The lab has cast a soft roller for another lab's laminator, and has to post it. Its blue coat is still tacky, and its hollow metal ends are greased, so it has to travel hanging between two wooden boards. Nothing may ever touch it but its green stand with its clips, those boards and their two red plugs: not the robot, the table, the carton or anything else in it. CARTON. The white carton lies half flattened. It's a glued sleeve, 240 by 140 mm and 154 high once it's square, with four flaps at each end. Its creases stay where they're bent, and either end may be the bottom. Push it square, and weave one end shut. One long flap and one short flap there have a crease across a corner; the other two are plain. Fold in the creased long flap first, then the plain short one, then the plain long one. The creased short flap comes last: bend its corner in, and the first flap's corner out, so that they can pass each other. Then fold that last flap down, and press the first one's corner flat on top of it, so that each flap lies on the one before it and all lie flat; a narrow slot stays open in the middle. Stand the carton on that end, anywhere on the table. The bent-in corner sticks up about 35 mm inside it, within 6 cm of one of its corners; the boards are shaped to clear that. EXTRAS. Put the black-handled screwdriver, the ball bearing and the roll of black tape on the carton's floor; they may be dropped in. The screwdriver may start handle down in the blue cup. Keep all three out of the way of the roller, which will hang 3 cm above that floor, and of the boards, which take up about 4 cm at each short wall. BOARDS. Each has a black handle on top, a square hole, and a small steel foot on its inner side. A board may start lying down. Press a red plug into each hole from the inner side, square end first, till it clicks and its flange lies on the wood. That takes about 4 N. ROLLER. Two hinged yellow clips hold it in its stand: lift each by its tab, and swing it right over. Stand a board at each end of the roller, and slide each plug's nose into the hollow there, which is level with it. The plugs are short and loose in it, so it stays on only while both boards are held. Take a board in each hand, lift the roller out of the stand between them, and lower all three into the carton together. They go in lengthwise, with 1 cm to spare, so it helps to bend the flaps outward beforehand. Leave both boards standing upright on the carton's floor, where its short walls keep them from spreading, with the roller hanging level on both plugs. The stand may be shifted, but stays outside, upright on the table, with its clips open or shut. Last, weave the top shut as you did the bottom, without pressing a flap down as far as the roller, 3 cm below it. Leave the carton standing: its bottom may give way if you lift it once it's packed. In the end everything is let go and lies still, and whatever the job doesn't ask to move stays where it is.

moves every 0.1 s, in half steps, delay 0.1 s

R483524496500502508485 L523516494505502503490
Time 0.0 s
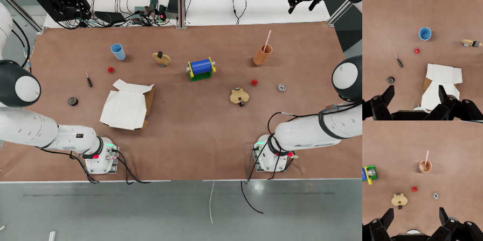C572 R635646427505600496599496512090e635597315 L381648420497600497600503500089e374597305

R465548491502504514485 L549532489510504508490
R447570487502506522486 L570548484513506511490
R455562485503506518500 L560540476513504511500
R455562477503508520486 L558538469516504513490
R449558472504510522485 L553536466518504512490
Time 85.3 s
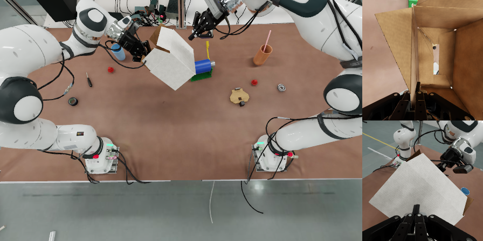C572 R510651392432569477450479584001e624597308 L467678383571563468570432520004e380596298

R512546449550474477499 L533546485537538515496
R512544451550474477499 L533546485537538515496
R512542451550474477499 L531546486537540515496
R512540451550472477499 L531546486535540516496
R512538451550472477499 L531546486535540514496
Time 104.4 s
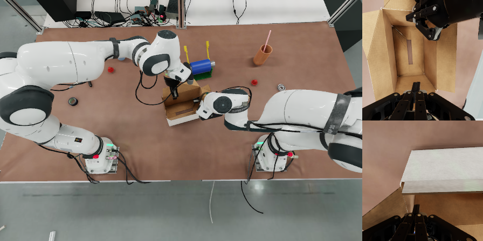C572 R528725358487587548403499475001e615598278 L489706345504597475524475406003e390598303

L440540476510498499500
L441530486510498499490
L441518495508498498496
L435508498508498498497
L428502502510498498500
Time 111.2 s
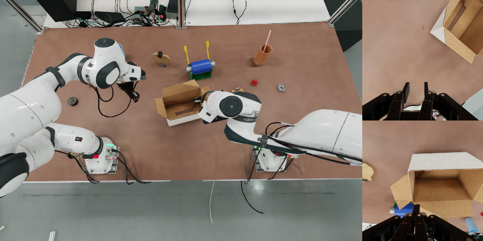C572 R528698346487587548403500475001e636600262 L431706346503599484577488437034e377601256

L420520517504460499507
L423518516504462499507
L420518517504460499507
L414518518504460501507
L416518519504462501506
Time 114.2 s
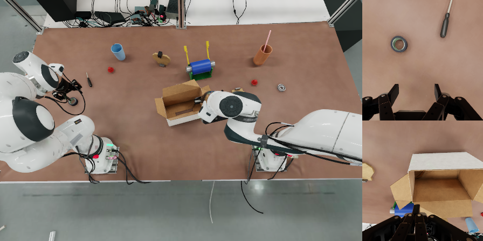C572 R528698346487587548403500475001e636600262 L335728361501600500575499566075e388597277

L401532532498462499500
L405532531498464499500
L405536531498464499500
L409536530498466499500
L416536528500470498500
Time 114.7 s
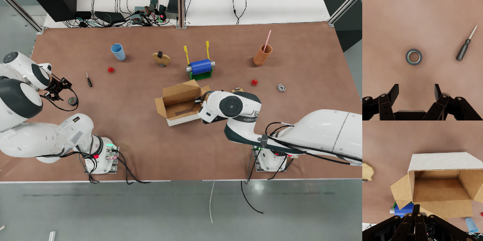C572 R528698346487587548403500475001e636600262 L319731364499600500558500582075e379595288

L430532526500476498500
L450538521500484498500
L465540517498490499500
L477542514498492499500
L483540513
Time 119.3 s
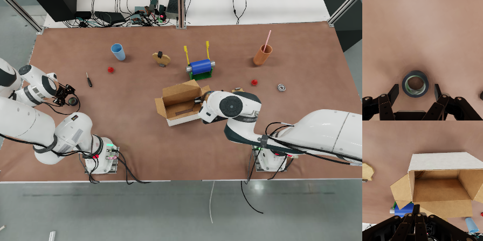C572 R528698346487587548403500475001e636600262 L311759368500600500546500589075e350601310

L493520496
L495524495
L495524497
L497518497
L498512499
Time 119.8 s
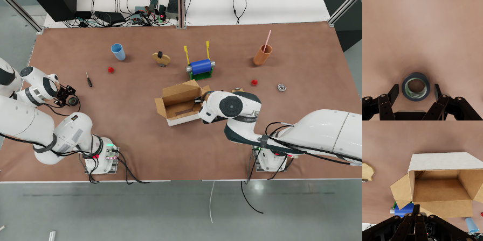C572 R528698346487587548403500475001e636600262 L310762367500600500546500589075e348602311

L498508499
L498504499
L497504497498500500460
L497504497498500500460
L497504497498500500460
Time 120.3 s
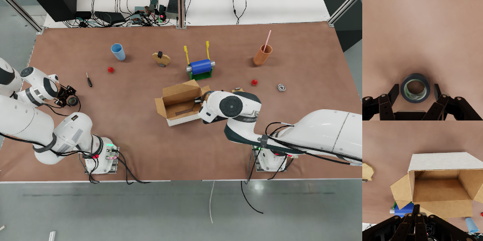C572 R528698346487587548403500475001e636600262 L310762368500600500546500589058e347603312

L499504496498500500460
L499504496498500500460
L499504496498500500460
L499504496
L499504496
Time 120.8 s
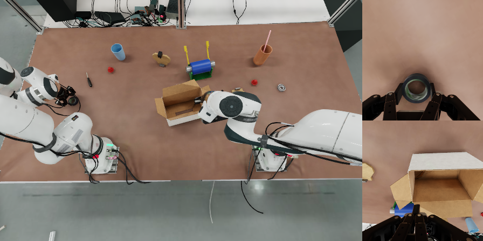C572 R528698346487587548403500475001e636600262 L310762368500600500546500589058e347603312

L499504496
L499504496
L501504496
L500504494
L500504494
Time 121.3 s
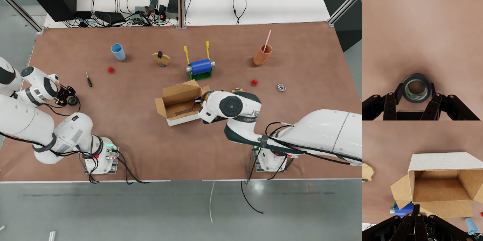C572 R528698346487587548403500475001e636600262 L310762368500600500546500589058e347603312

L500504494
L500504494
L500504494
L500504494
L501504496
L501504496
L501504496
L503504495
L503504495
L503504495
R526494512496500499499 L505478495
R554490523491500496499 L509450496500502498490
R572486529487500497499 L511430495
R588482529486500495499 L538418496500508500490
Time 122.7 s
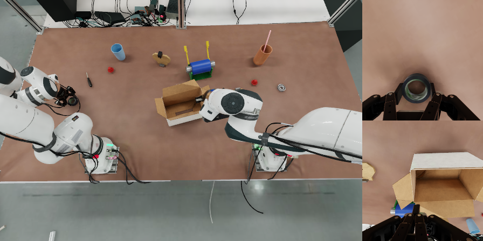C572 R532698349488588545403499475001e638600263 L310761367501600498546501589058e349602311

R593478526486500495499 L561410497503512503490
R596476521486502495499 L585410495503514503490
R575480510491502496499 L576428489503512503490
R575480510491500496499 L580434483503512503490
R577482509491500496499 L582438481503514503490
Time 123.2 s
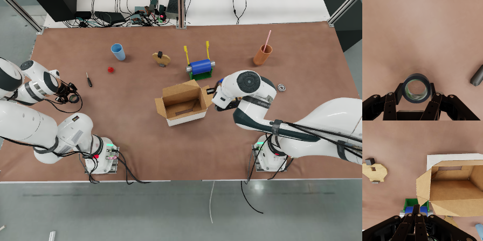C572 R545695355490592538403500475001e646600263 L320752368500600498550502587058e360598305

R586482515486500495499 L593440482503514503490
R570484509489500497499 L575448485503512503490
R570484509489500499499 L577444484503512505490
R572484508487500497499 L578442482503512505490
R584482512487500497499 L588440481503514505490
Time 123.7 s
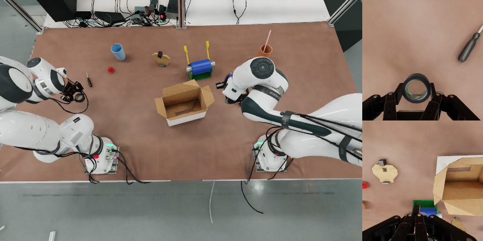C572 R557693360492594532403500475001e651601262 L333746367500600497555503583058e371595297

R566484506489500499499 L570448484503512505490
R543488497492500500499 L574446483503510505490
R524492488 L576446481503510505490
R512496482 L586444482503510505490
R510496483 L568452484503508505490
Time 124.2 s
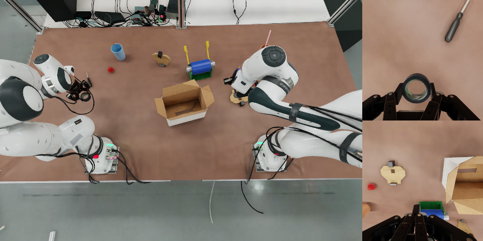C572 R564692363493596529403500475001e653602261 L347740366499600496562504578058e381595287

R510496483 L572450483505508505490
R511496485 L574450483505508505490
R511496485e522506496 L584448482505508505490
R509494487e522506498 L566456483505506505490
R510494489 L570454484505506505490
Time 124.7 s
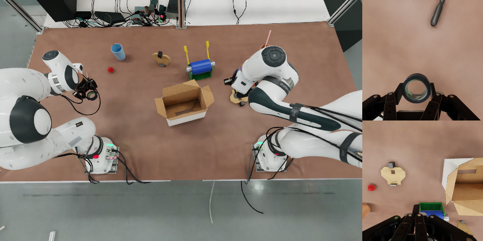C572 R564692362493596528403500475001e654602261 L361734365498600495567505574058e387597276

R511496493 L572454482505508505490
R511496495 L584452482505508503490
R511496495 L566458485505506503490
R511496495 L569456488507508502490
R512494497 L574452489507508502490
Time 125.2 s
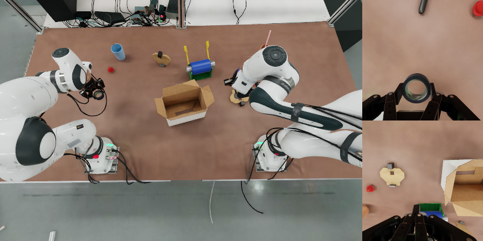C572 R564692362492596527403499475001e655602262 L373729363496600495571507570058e391599266

R510494498 L586450490505510503490
R508496500 L570456492505506503490
R506498500 L575454493505508503490
R506498500 L579454492504508501490
R504498501 L591450491504510499490
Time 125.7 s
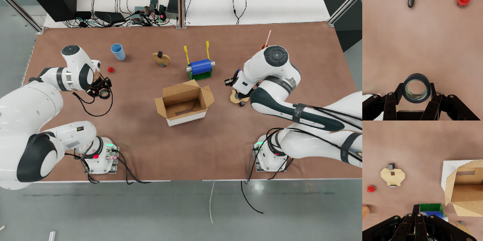C572 R565691361492596527403499475001e656603261 L386723362494600495575508566058e391602259

R504498501 L572458492504508499490
R505498503 L576456491504508499490
R505498503 L580456490504508499490
R505498503 L592452489504508499490
R505498503 L576458491504506501490
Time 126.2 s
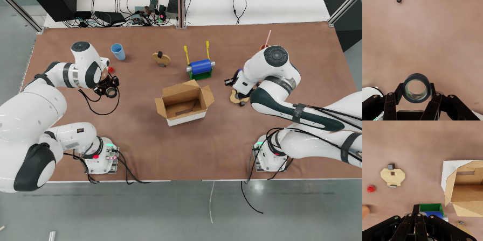C572 R565691361492596527403499475001e656603261 L399718362493600494578509562058e390603256

R505498503 L578456488504508501490
R505498503e510500508 L581456487504510499490
R504498501e510500508 L592452487504510499490
L575462487504508499490
L581462485502508500490
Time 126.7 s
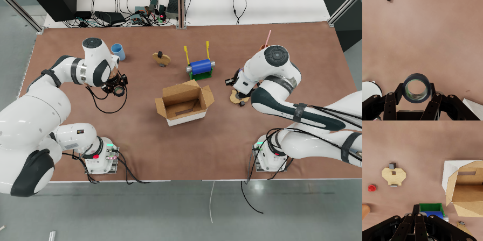C572 R565691361492596527404500474001e657603262 L413711361491599496582510557058e390603255

L585462484501508498490
L597458483500510498490
L583466485499508496490
L588470481497508497490
L594474480497510497490
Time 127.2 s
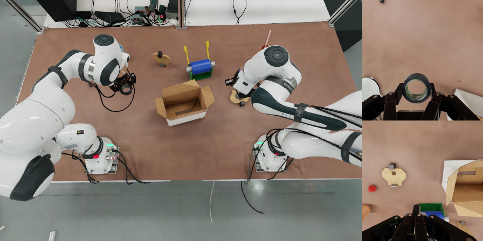C572 R565691361493596527403500475001e657603262 L424705360489599498584510553058e391604254

L608476476495512495490
L592482479495510495490
L595484476495508495490
L598484473493510496490
L608484470493510496490
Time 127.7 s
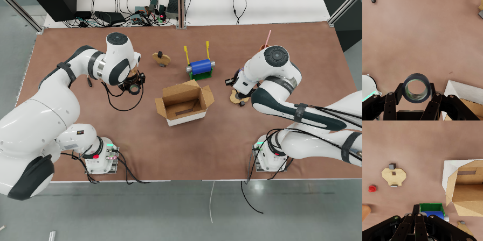C572 R565691361493596527403500475001e657603262 L438701358488599499587511548058e391603257

L590486473493510496490
L591488470493510498490
L593490468493510498490
L603490465494512500490
L581492471494510500490e508490539
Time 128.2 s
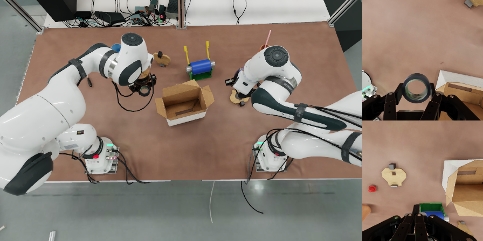C572 R565691361493596527403500475001e657603262 L453699354489599498590510543058e392601261

L581494471494510501490e510488545
L583494470494510501490
L594496465494512501490
L579496471494510501490
L581496471494512501490
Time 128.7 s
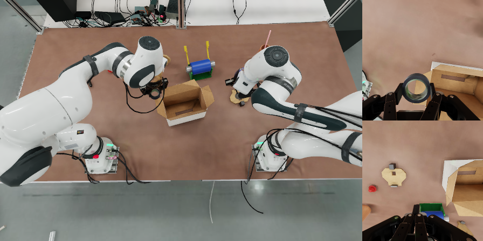C572 R565691361493596527403500475001e657603262 L467699350488599498592511538058e393600269

L585494470494512501490
L596494465494514501490
L580494467494512500490
L582492465491510498490
L572494467491510498490
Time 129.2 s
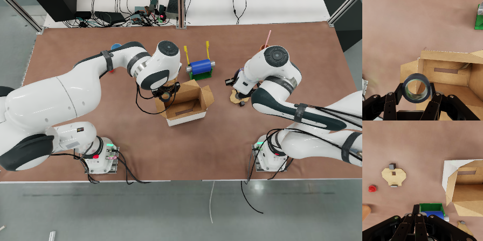C572 R565691361493596527403500475001e657603262 L480699346487599500594513532058e395598279

L559492472492508500490e501498576
L558490469491508498490
L554488470491508498490
L543490474496508501490
L538506472497508503490
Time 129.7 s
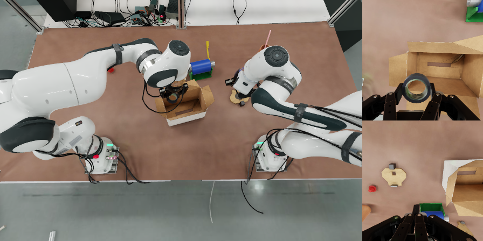C572 R565691361493596527403500475001e657603262 L489697344488599497595512529058e396598288

L530518474497508505490
L526528479499508504490
L523532484501508506490
L523534486501508506490
L526532487501508504490
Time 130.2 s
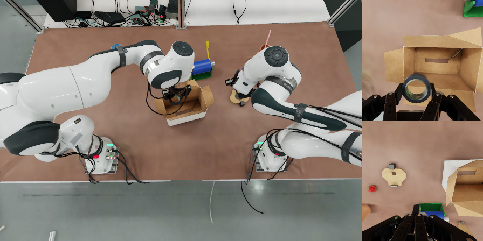C572 R565691361493596527403500475001e657603262 L492698342488599496595512528058e399599286

L528532489501508504490
L525530492501508504490
L523526492501508504490
L521522493500508502490
L518520491499506502490
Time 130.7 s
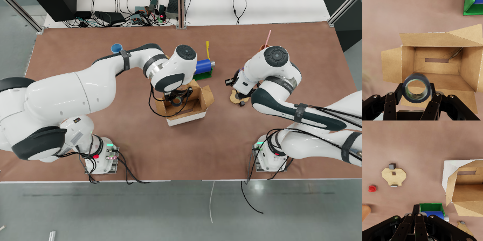C572 R565691361493596527403500475001e657603262 L493700341487599497595513527058e402600284

L518518491498506500490
L518518491498506500490
L518518491499506502490
L518518489499506502490
L518518489499506502490
L518518489499508502490
L518520489499508502490
L518520489499506502490
L518520489499506502490
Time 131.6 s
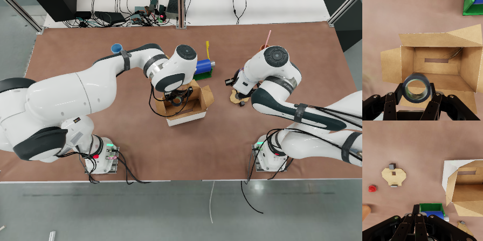C572 R565691361493596527403500475001e657603262 L493700341487599496595513528058e403601283

L516518490499506502490
L517544487
L517568485500502502490
L517596485
L513618486501502504490
L510630491
L509634496
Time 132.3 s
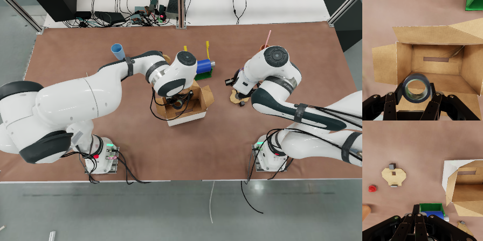C572 R565691361493596527403500475001e657603262 L495710339488599496595513529058e407603281

L508616500
L508616500
L508618500
L508606498
L506614499e574558467
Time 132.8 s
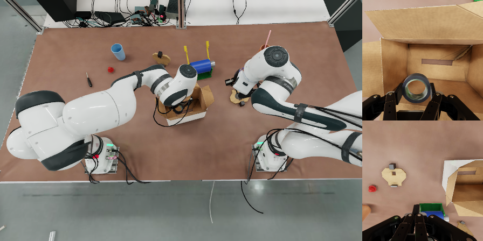C572 R565691361493596527403500475001e657603262 L495726339487599497595514529058e416608277

L504616499e574560467
L504610499
L502606501
L502598501
L502586500
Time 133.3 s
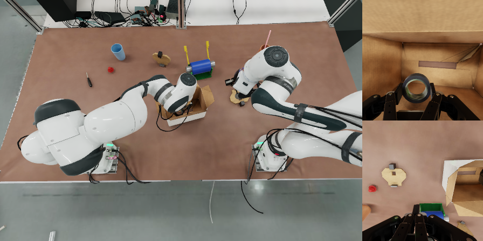C572 R565691361493596527403500475001e657603262 L495739339486599497595514529058e423614274

L502570500
L502564500
L503558497
L503558497
L503558497
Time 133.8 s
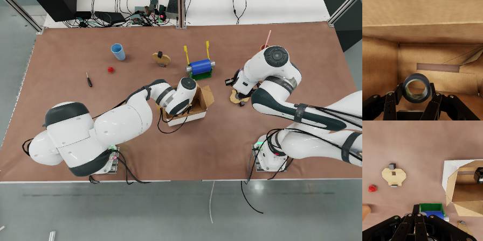C572 R565691361493596527403500475001e657603262 L495745339486599497595514529058e427617274

L503558497
L501560498
L501558498
L501552498
L501546498
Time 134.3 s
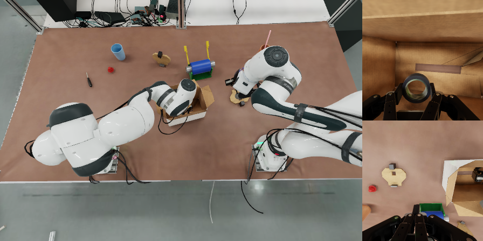C572 R565691361493596527403500475001e657603262 L495749339486599497595514529058e429618274

L503540497498502499514
L503538497498502499511
L502534500498502500511
L502530500498502500507
L501526498
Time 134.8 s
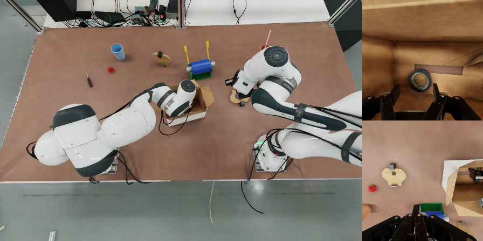C572 R565691361493596527403500475001e657603262 L495751339486599497595514529069e430620273

L503524497
L503524497
L503524497
L503524497
L503524497
L502522500
L502516501
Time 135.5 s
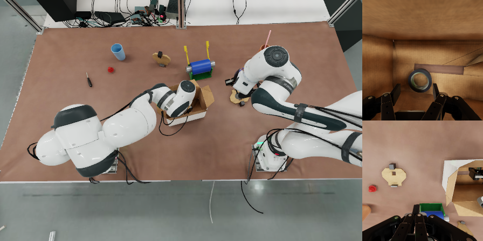C572 R565691361493596527403500475001e657603262 L495753339486599496595514528069e431621273

L505508503
L504500501
L504496499
L501494498
L500492498
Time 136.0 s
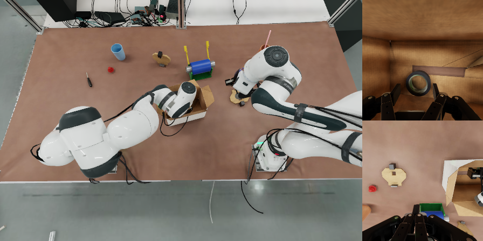C572 R565691361493596527403500475001e657603262 L496754339486599497595514528069e432622273

L500494498
L500494498
L500494498
L499494496
L499494496
L499494496
L499494496
R518508506499514502514 L499464496
R536516511497526505500 L499434496
R540518512497530505500 L497424495
R544520511496532507500 L492404492
R544520509496534509500 L484394487
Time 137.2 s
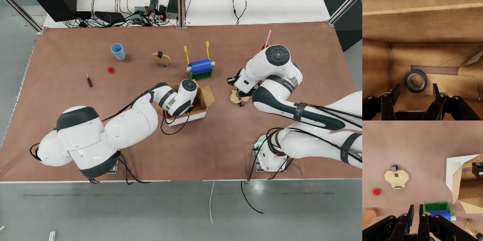C572 R571693364495596527401499486015e656603260 L498748341488599497595513527069e430620273

R543520507494536510500 L482390486
R543520507495538512500 L482386486
R543520507495538512500 L480386485
R541520508495538512500 L480390487
R541520508493538514507 L478392487e441456503
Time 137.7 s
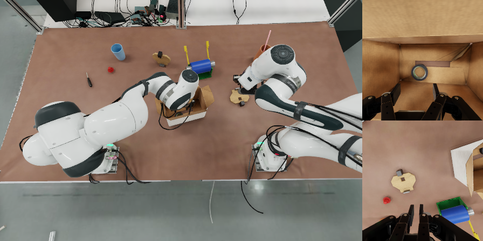C572 R580697366499597526400496508015e655605257 L498729340488599497596512526069e422613273

R539520508493538514507 L479392489e443460502
R539520508493538514507 L479396491499496504500
R540520510495538514506 L479396491501496506500
R540522510495538514505 L477398491501496506500
R538520511495538514505 L478398493500496506500
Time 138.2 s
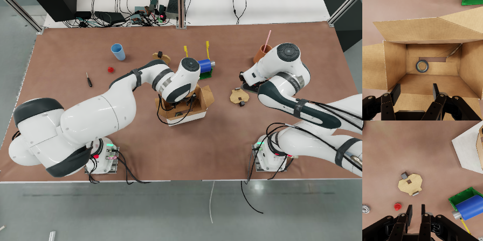C572 R589700368501597523405493531027e652605254 L499710340488599497596512526069e414607273

R538520511495538514506 L478398493499496504500
R536520513495540514506 L476398496499494504500
R536520513497538513506 L476400496499494504500
R543524516498544515506 L476430496499494504500e469482514
R550528518496548516505 L477460498500494506500e478488510
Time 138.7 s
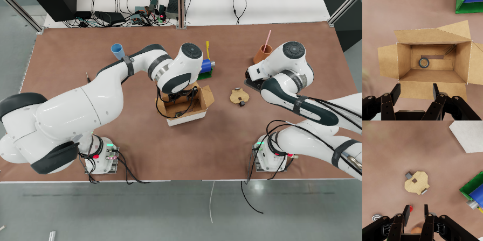C572 R599704371502598521415491552033e649605253 L499692339489599497596511525069e409604275

R557532520496554516510 L475486500500494506500
R559532522494556516506 L473500501500494508500
R559534522494556516511e479484524 L473502501502494508500
R558536524494556516506e478480535 L474502503502494508500
R556538527493556514511 L476500502502494508500
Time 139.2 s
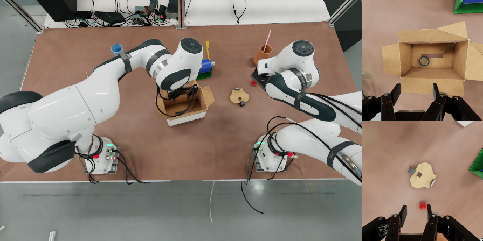C572 R612708374503598519438487577050e644605252 L499690339489599496596511525069e407603276

R557540529493556512506 L474500503502494508500
R559542530493556512511 L476500502502494508500
R560544532493556512506 L476500502502494508500
R562544532493556512511 L476500502502494508500
R562544532491558513506 L476500502502496508500
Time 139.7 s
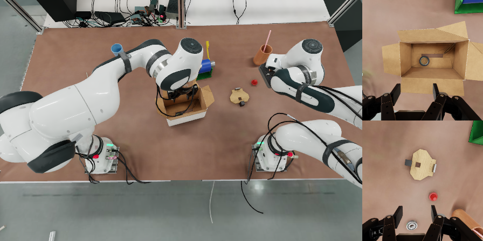C572 R625713377504599516468486594061e638602257 L499690339489599496596511525069e407603276

R560544534491558513511 L476500502501496506500
R559542536490558511505 L480500501501496504500
R560538540492558510508 L482500501
R560538542492558510500 L482500501
R561538544492558510500 L482502501
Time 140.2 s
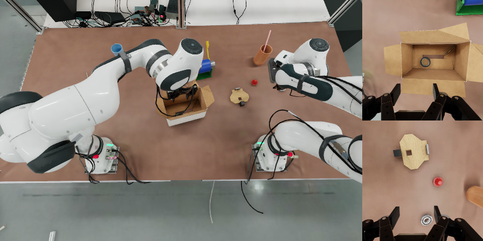C572 R638719380505599512502488599074e634599266 L498690339488599497596512526069e407603276

R563540544493558512500 L484502500
R563540544492558510500 L485504498
R565542545492558510500 L487504497
R565542545492558510500 L487504497
R565544545492558510500 L487504497
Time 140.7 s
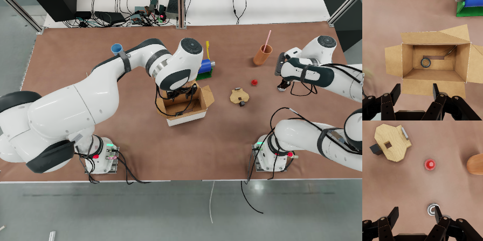C572 R651724384504600508536491593074e633596278 L497690339488599498596513527069e407603276

R567546545492558510500 L487504497
R567546545492558510500 L487504497
R569546544492558508500 L489504497
R570548546494558508500 L491502496
R567550545494556508500 L495502497
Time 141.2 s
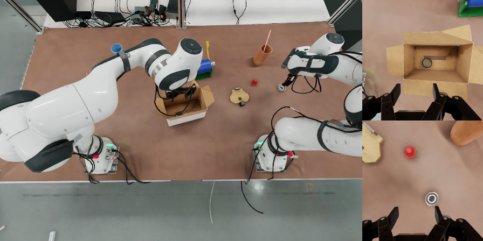C572 R664729388503600504566495575074e635594292 L496690339487599497595514527069e406603276

R560550542493552506500
R549546537493544506500
R533548531495530505500
R519550526497520505500 L503500503
R509548520499514504500 L503500503
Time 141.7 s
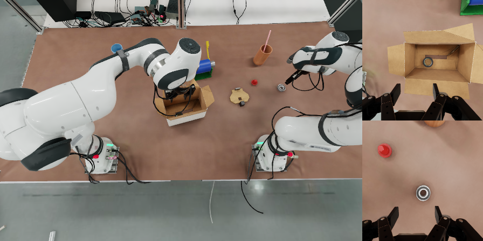C572 R672734392501600501581498559074e639595303 L495690339487599496595514527069e405602277

R506546517499512502500 L503500503
R506542517499510502500 L503500503
R506540517499510502500 L503500503
R508538516499508502500 L503500503
R508540516499508502500 L503500503
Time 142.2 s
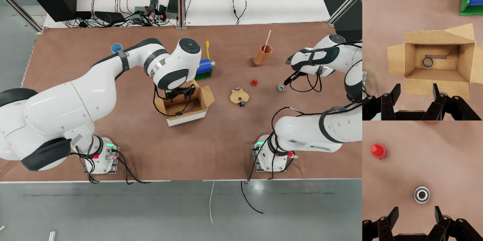C572 R673739392501600501583499556074e641596307 L495690339487599496595514527069e405602277

R508534514499508502500 L503500503
R506528515499508502500 L503500503
R506524515499508502500 L503500503
R506520515499506502500 L503500503
R506520515499506502500
